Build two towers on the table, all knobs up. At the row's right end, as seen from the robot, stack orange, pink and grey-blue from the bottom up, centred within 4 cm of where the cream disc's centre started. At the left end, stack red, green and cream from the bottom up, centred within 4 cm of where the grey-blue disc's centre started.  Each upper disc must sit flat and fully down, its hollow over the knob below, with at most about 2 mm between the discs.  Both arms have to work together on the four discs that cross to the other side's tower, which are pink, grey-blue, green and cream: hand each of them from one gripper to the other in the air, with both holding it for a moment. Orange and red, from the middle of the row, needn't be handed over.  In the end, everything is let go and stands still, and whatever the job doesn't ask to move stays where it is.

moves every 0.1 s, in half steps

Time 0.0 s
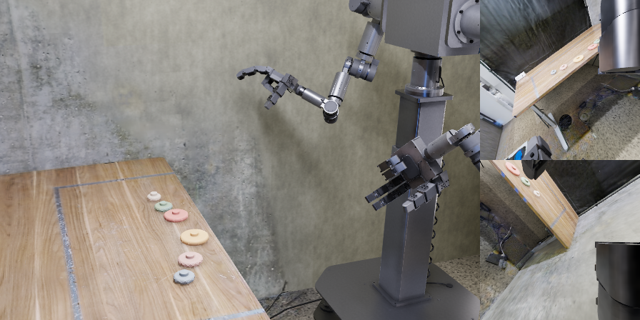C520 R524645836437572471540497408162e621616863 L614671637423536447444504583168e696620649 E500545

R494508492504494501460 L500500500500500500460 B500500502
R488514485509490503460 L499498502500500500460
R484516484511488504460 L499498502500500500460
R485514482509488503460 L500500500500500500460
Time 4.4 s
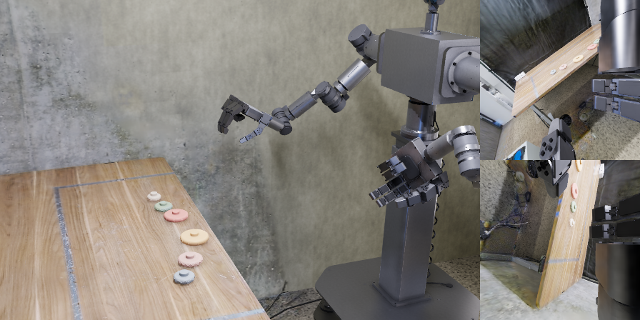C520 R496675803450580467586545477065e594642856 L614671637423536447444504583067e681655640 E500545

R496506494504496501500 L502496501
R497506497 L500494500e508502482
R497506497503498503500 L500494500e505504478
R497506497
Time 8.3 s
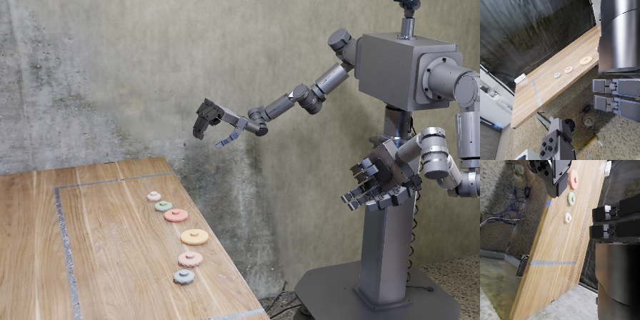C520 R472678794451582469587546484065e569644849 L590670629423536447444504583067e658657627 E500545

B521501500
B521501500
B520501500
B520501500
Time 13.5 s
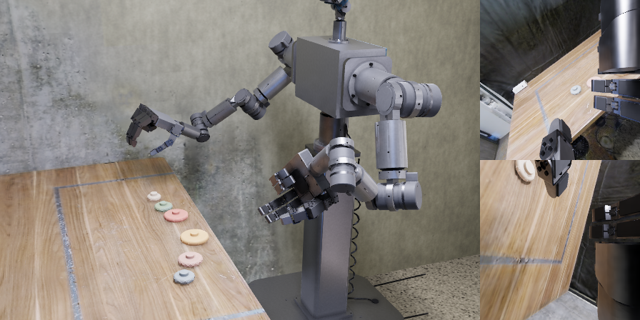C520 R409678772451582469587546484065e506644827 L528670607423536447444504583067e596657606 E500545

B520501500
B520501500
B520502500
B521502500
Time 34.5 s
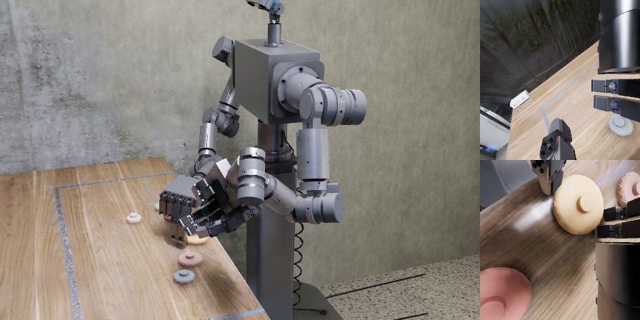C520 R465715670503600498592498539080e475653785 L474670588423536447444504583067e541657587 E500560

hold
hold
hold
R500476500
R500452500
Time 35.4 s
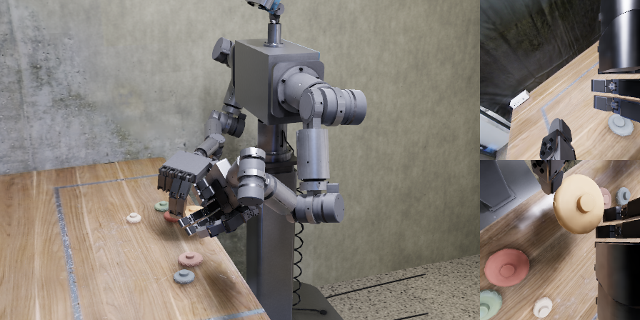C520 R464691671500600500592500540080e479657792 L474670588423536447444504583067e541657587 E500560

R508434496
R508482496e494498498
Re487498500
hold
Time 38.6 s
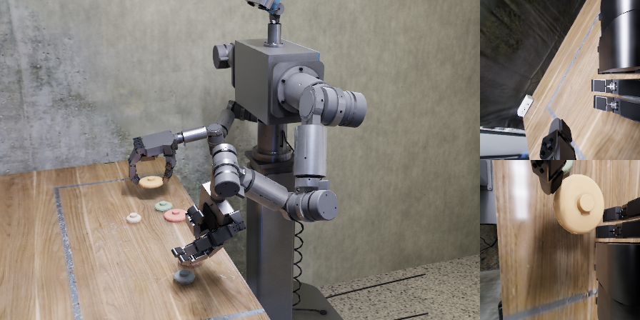C520 R421702753505600497589494455080e496657836 L467687584421524444458545579067e540654585 E500560

L487538470456516492500e499492491
L486534466454520493500e499492489
L485528463449524494500e500490487
L484520459445528494500e501488485
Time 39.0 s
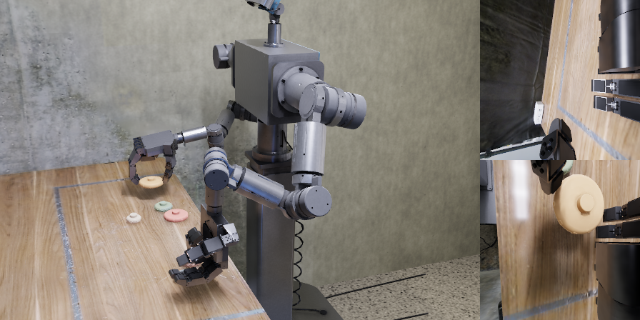C520 R421702753505600497589494455080e496657836 L464693577413509452473573563067e540652582 E500560

L481512456442530496500e501488485
L477502454441534495500e501488484
L473492459440538497500e502486482
L468482464437540498500e504484480
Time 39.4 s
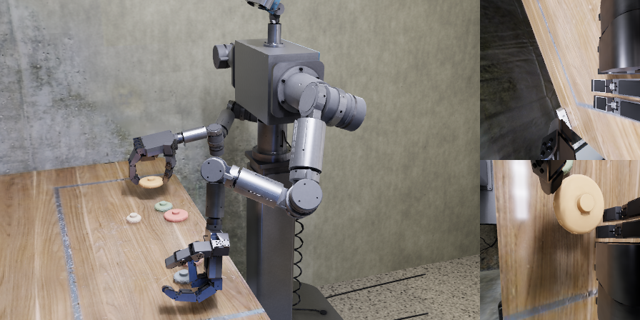C520 R421702753505600497589494455080e496657836 L458693567403494476487595529067e540649579 E500560

L465476471435544497500e503484480
L461468483435546497500e503482478
L461462496435548497500e503482478
L461460510434552497500e504480476
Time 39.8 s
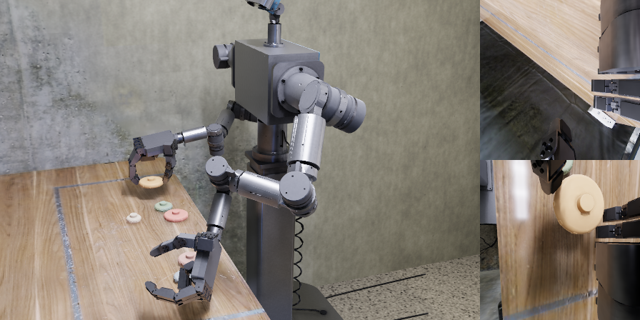C520 R421702753505600497589494455080e496657836 L450685564401494515491598484067e541645574 E500560

L463460523434552497500e504480476
L466464537436552495500e504478476
L472468552438554496500e506478475
L481474563439554494500e506476475
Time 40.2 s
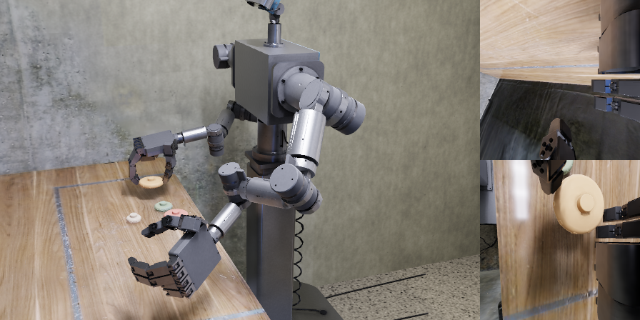C520 R421702753505600497589494455080e496657836 L443678572413509548481584450066e542641570 E500560

L491484571439554494500e506476477
L500492576442554495500e506476477
L509504579445552494500e503476478
L519510580447550495500e503476480
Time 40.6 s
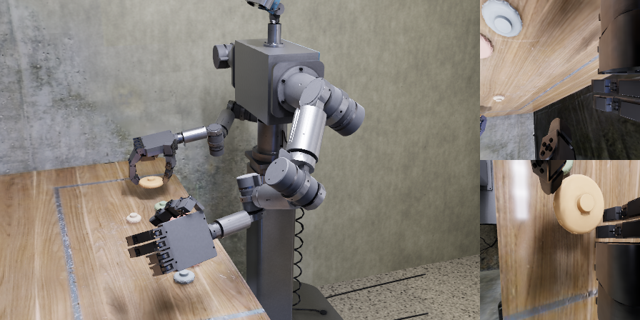C520 R421702753505600497589494455080e496657836 L443676590441542569456555429066e543635565 E500560

L529516577449548495500e503478480
L537522572453546495500e504478482
L541526566457542496500e503480484
L545530560461540497500e503482486
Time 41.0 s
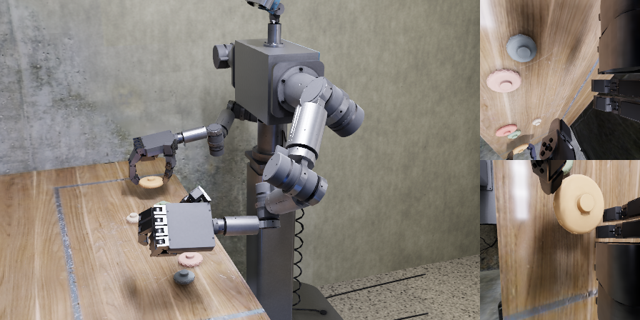C520 R421702753505600497589494455080e496657836 L451680605466567566433532433066e544631561 E500560

L548532552465536497500e502482488
L547530543469532498500e502484488
L545526536473528497500e501486490
L540524526478524497500e501486490
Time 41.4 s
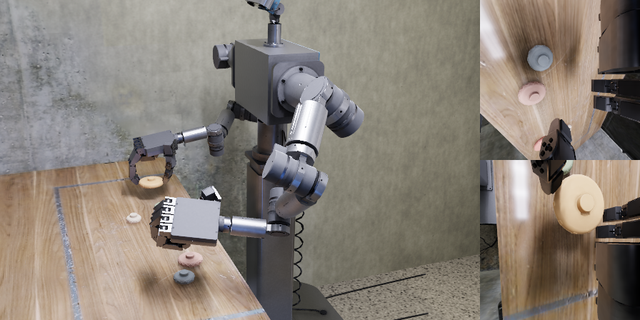C520 R421702753505600497589494455080e496657836 L461686614481581555420520444066e544627559 E500560

L533518520484518499500e500490494
L523514514490512499500e501496496
L514510509494508500500e501498498
L506504502e500500500
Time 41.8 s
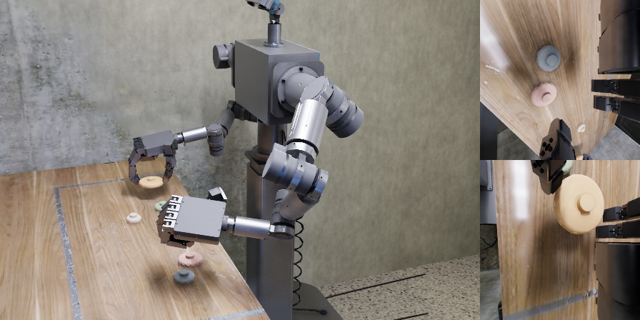C520 R421702753505600497589494455080e496657836 L465689617486585551415516450066e544626558 E500560

hold
hold
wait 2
L499510508494508498500e494498500
L498536525477526499500e477494505
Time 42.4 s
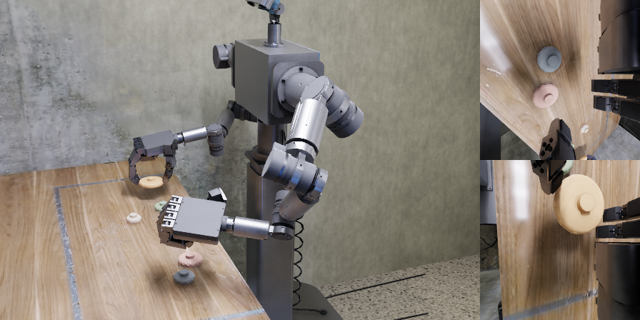C520 R421702753505600497589494455080e496657836 L465691618489588547413514454066e543625558 E500560

L497564528456542498500e461490510
L494582517444550498500e454486512
L493576496446544499500e456484511
L494552487462528500500e470488509
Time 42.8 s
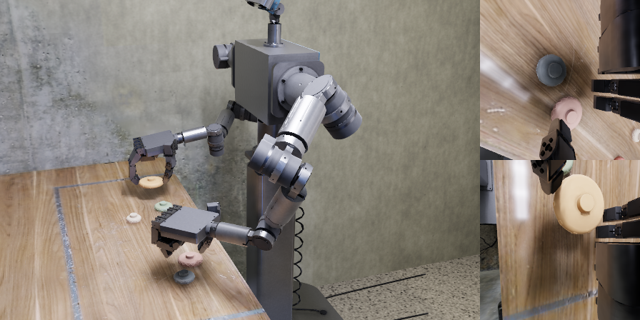C520 R421702753505600497589494455080e496657836 L464706620501599514402504480066e535623560 E500560

L496520492485512501500e488496504
L498504499
hold
hold
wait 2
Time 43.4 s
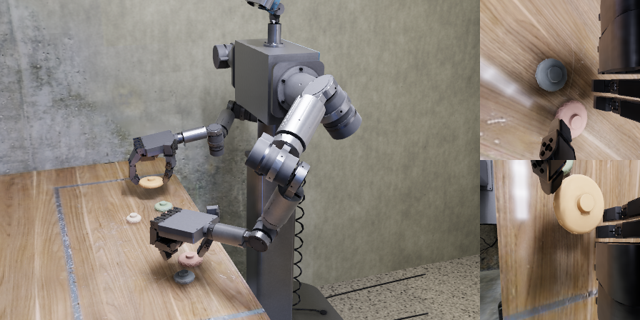C520 R421702753505600497589494455080e496657836 L464707620501599510401503483066e534622560 E500560

R500512500 L501510496500500500531
R498522499 L504516493500500500531
R500518500 L506514496501500498511
R500516500 L505514497
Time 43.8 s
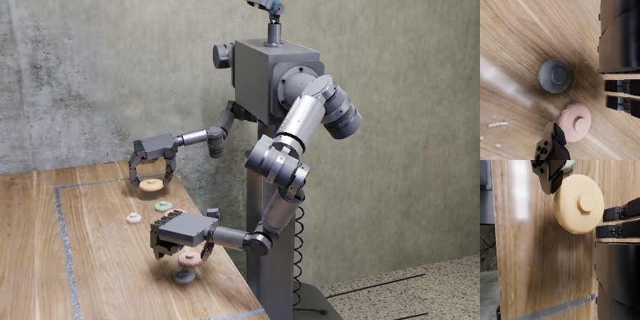C520 R421705753506600497589494455080e495657836 L465710618502599511401504483097e534624561 E500560

R500518500 L502516501
R500518500 L502516501
R500512500 L502510501
R500512500 L501508503
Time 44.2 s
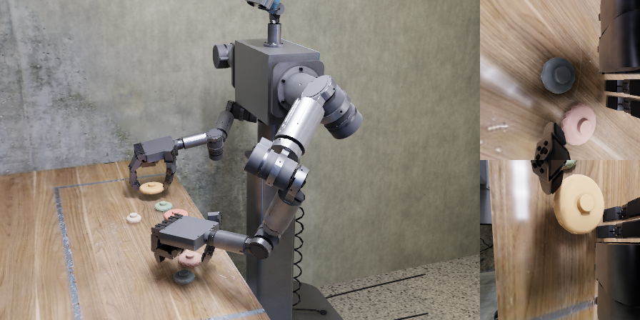C520 R421708753506600497589494455080e495658835 L465712619502599511401504483097e533626562 E500560

R498512499 L501508504
R498512499 L501510504
R500512500 L501510503
R500512500 L501508503
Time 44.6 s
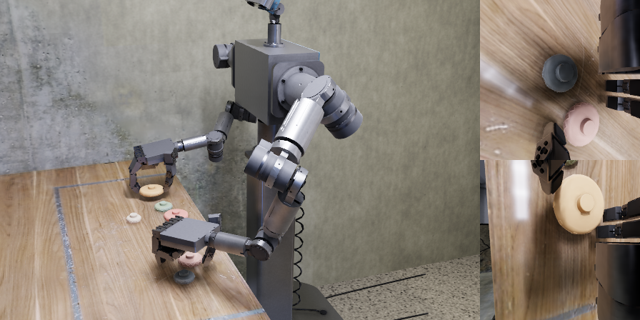C520 R421710753506600497589493455080e494658835 L465714619502599510401504483097e533627563 E500560

R500510500 L501506503
R500508500 L501504503
R500508500 L499504502
R500508500 L499504502
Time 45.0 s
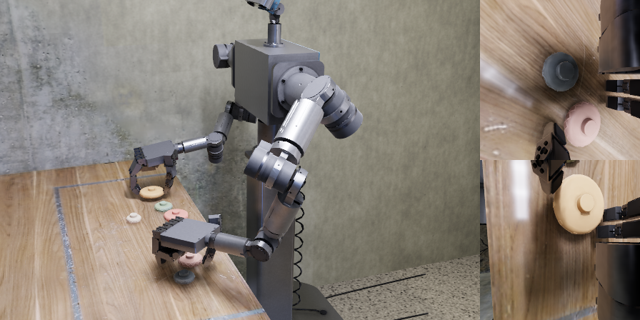C520 R421712753506600497589494455080e494658835 L466715620502599510401504483097e533628563 E500560

R500506500 L501504503
R500506500 L501504503
R498506499
R498506499 L500504500
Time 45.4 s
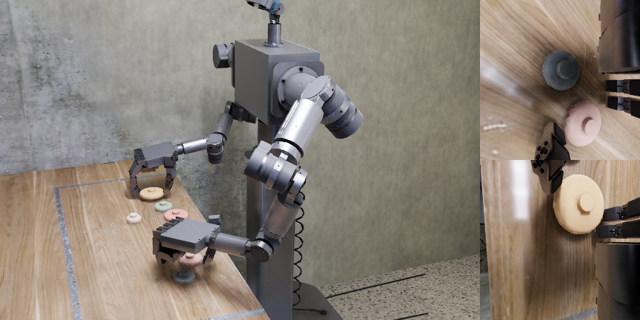C520 R421713753506600497589494455080e494658834 L466715620502599511401504484097e533628564 E500560

R500504500
R500506500
R500506500
R500506500
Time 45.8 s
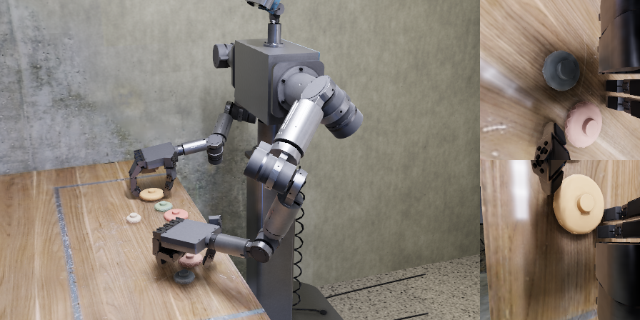C520 R421714753506600497589494455080e494658834 L466716620502599510401504483097e533629564 E500560

R500506500
R500506500
R500504500
R500504500
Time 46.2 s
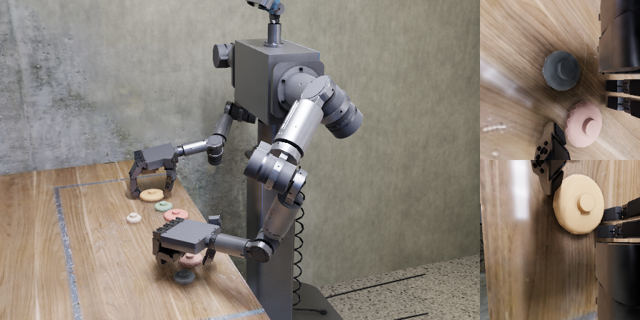C520 R421715753506600497589494455080e493658834 L466716620502599510401504484097e533629564 E500560

hold
hold
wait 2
L500504506500500500491
L499508510500500500491
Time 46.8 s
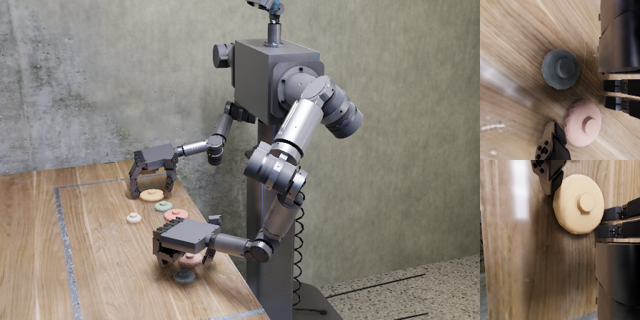C520 R421715753506600497589494455080e493658834 L466716621502599511401504484091e533629564 E500560

L500506506500500500493
L499504502
hold
hold
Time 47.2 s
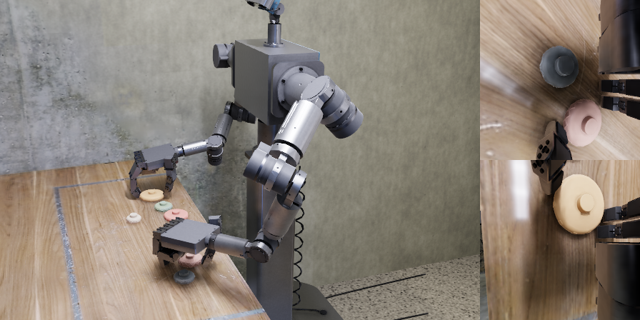C520 R421715753506600497589494455080e493658834 L465716622502599511401504484086e533630565 E500560

hold
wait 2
R500500500500500500525 L500502500500500500480
R500500500500500500525 L500502500500500500480
R500502500500500500509 L500500500500500500492
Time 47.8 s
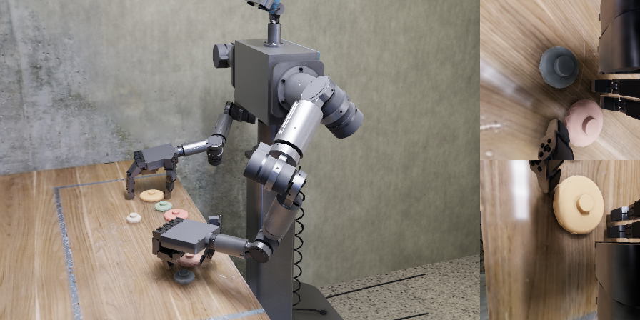C520 R421715753506600497589494455104e493658834 L465716621502599511401504484068e533630565 E500560

hold
hold
hold
R500476500 L500476500
R500450500 L500452500
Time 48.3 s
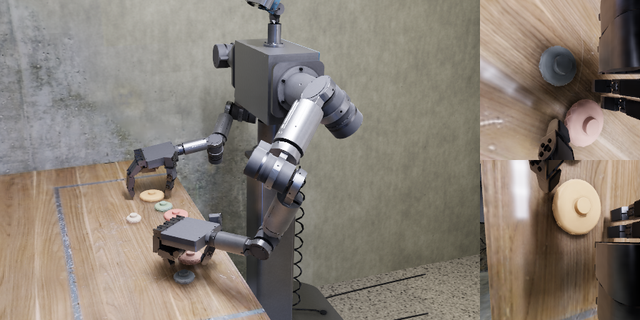C520 R421711752505600498589494455104e494658834 L466713622502599510401504484068e533627563 E500560

R500422500498500499482 L499420497
R500404500498500499482 L500400500
R501440498498502499494 L498436499
R503484497 L496482499
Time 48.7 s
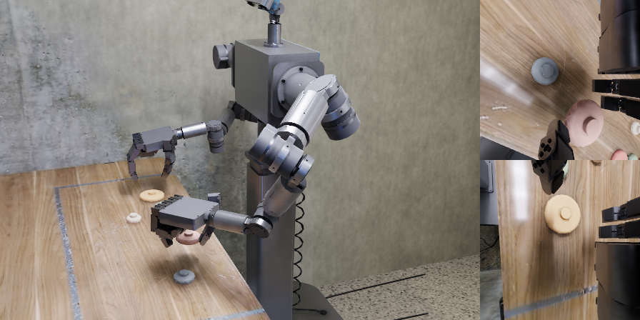C520 R421697753505600497589494455087e496658836 L465699622501599511401503484068e535616557 E500560

L501502498
hold
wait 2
L492498504499498502500e497504503
L469494517499494508500e485514512
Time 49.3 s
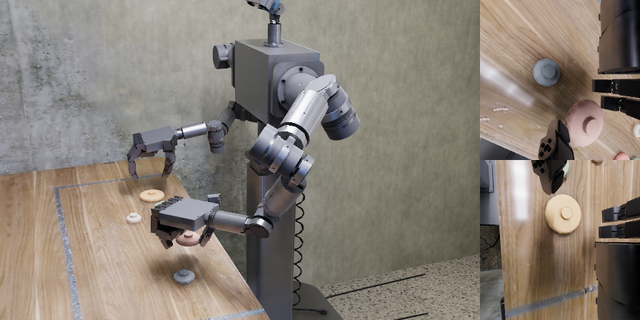C520 R421697753506600497589494455087e497658835 L464699622500600510402502482068e534617558 E500560

L440488533502490513500e472526527
L420482551503486516500e459536541
L408478566502482518500e452544554
L404476577506476515500e450550567
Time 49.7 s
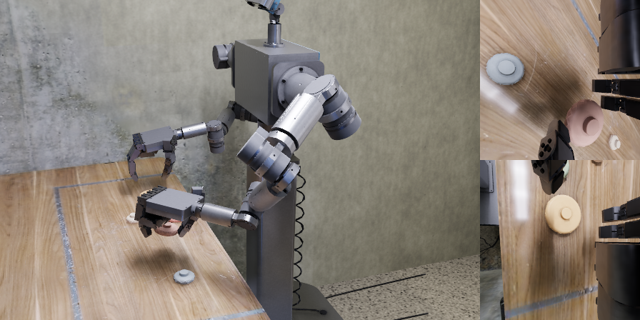C520 R421697753506600497589494455087e496658835 L446695633487599509405490470068e526625567 E500560

L410478586508472509500e450550580
L424482593509470505500e452548592
L445488595509470497500e458544598
L467498599508472488500e467536597
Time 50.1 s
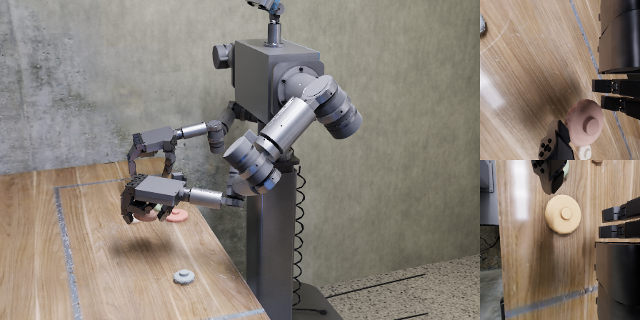C520 R421697753506600497589494455087e496658835 L432693651484598510415491449068e517634585 E500560

L486502597508476482500e474530595
L503506592509480480500e483522587
L513508580507486479500e488514574
L516506565506492483500e494508555
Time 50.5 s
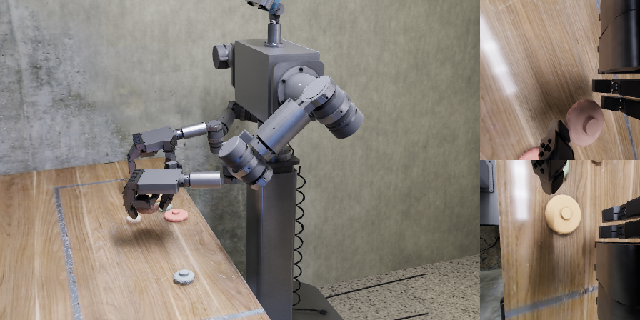C520 R421697753506600497589494455087e496658835 L432694668497599513422505438068e513638602 E500560

L510502539503496491500e497506533
L506502515e500502513
hold
hold
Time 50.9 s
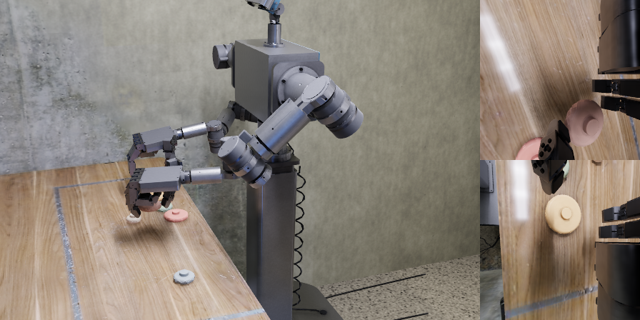C520 R421697753506600497589494455087e496658835 L433694671499599513423508437068e513639605 E500560

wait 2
R499502489496498499500e494500498
R501502460489494501500e483504488
R502502427483490501500e471510473
R504500396478488501500e458512456
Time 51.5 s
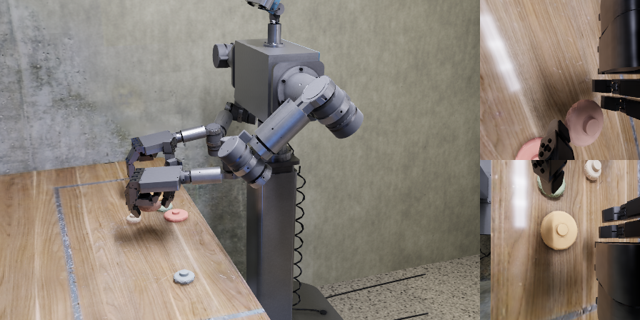C520 R422698744507599489590490459087e493659833 L433694671499599513423508437068e513639605 E500560

R505494377474484502500e448510447
R507488367472480501500e441506442
R505484371474480502500e440500440
R507480380477480505500e443494439
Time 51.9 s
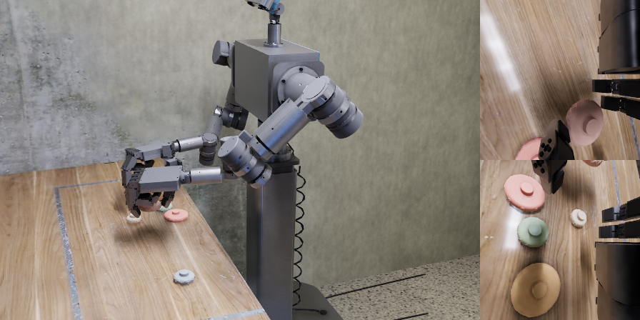C520 R424695714509594468595482476087e481659820 L433694671499599513423508437068e513639605 E500560

R503480396480480504500e447490444
R501480414484482503500e455488453
R500484439490488505500e466488463
R499490464494494504500e480492477
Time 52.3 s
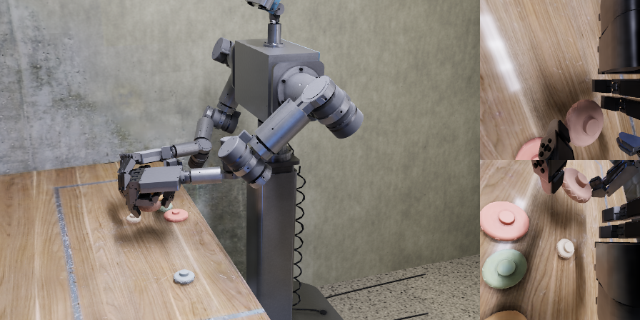C520 R424692698511591459598483488087e472657811 L433694671499599513423508437068e513639605 E500560

R498496487e492498491
hold
hold
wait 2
R504510487e501500485
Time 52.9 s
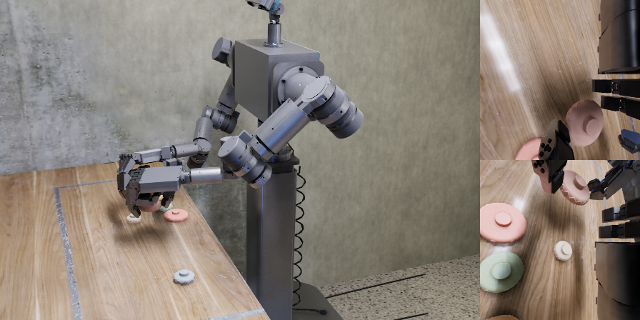C520 R424692696511590459598483489087e472657809 L433694671499599513423508437068e513639605 E500560

R515526461e506500456
R517524455502498501500e511500449
R510510476e507500473
R502502494
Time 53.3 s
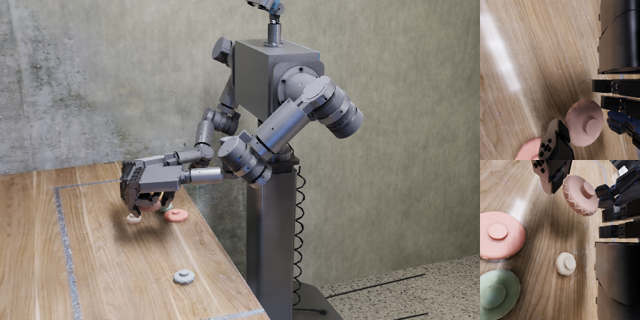C520 R428695689512591459598483491087e473657802 L433694671499599513423508437068e513639605 E500560

hold
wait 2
R498500499500500500495
R497502497500500500495
R497502497
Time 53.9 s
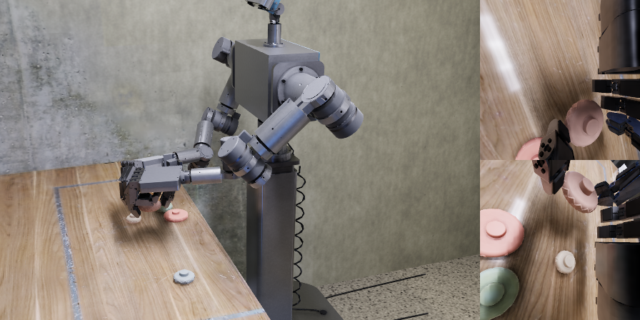C520 R427696690511591460598484490083e473657802 L433694671499599513423508437068e513639605 E500560

hold
R499500496
R499500496
hold
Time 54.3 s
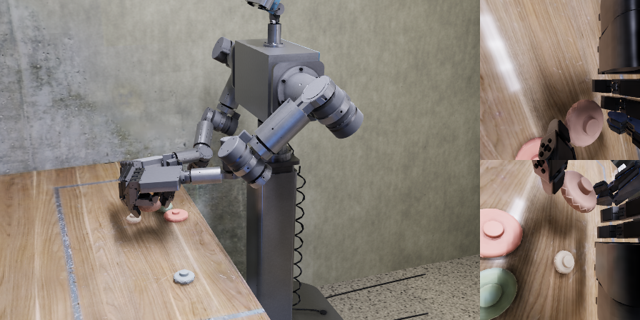C520 R426696689511591460598484490083e473657801 L433694671499599513423508437068e513639605 E500560

R501500498
R501500496
R501500498500500500479
R500502500500500500479
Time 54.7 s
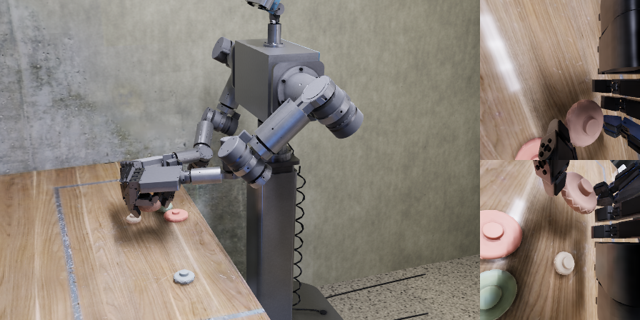C520 R426696689511591459598483490068e473657801 L433694671499599513423508437068e513639605 E500560

R500502500500500500493
hold
hold
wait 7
L498500499500500500524
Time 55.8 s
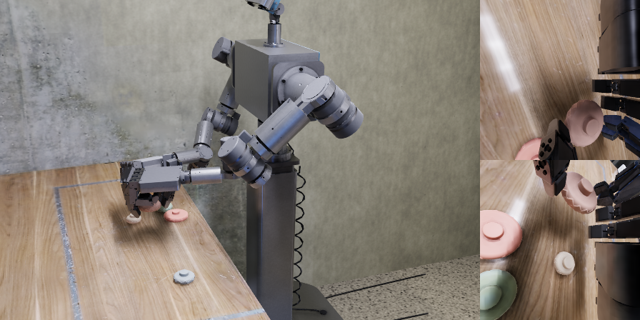C520 R426696689511591459598483490065e473657801 L433694671499599513423508437075e513639605 E500560

L500500500500500500524
L500500500500500500509
hold
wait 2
R497492508 L504486489
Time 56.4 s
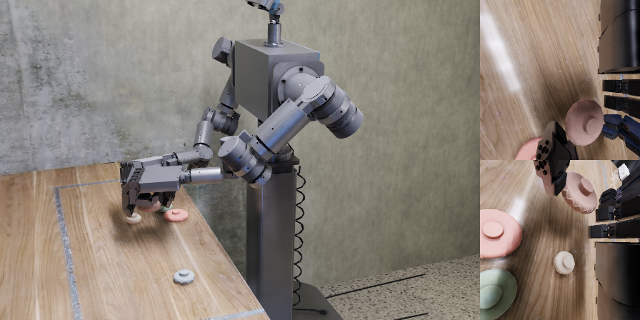C520 R426695689511591460598484490065e473657801 L433694671499599514423508437091e513638604 E500560

R495482515 L508474477
R496470518 L510456463500500500493
R492464523 L512442458500500500493
R496476513 L505462472
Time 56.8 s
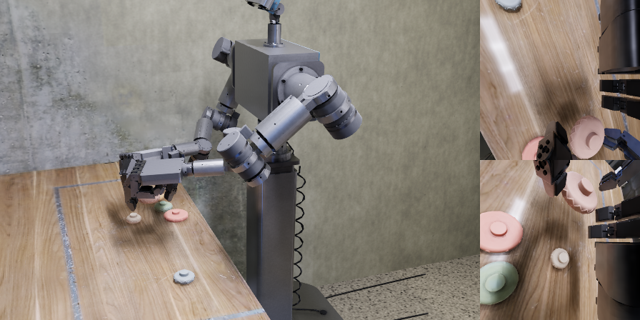C520 R425689692511591459598484490065e472657806 L435685665499599514423508437085e512634596 E500560

R499494504 L501490492
hold
hold
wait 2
R493514527499508497500e509506516
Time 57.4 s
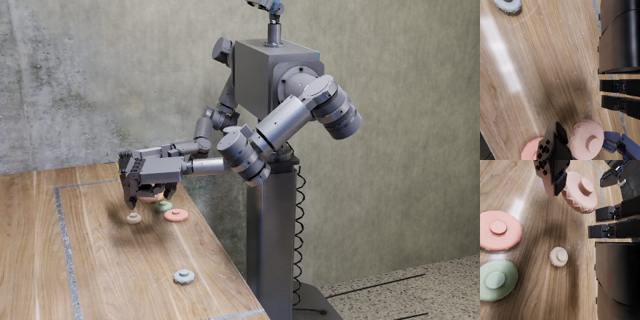C520 R425689693511591459598484490065e472657806 L436684664499599514423508437085e512633595 E500560

R479546605498524493500e530512561
R473576693497538491500e556512614
R479578755500546494500e575498646
R496554767504544499500e577476647
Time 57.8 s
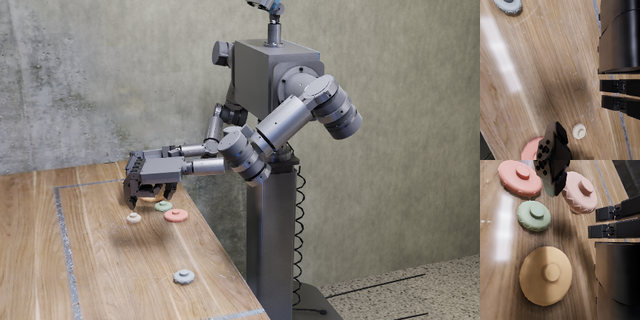C520 R420702735503589455590479463065e483658829 L436684664499599514423508437085e512633595 E500560

R510524725505534504500e564464623
R513506642503520505500e539468577
R509502556501506503500e516486529
R503502509
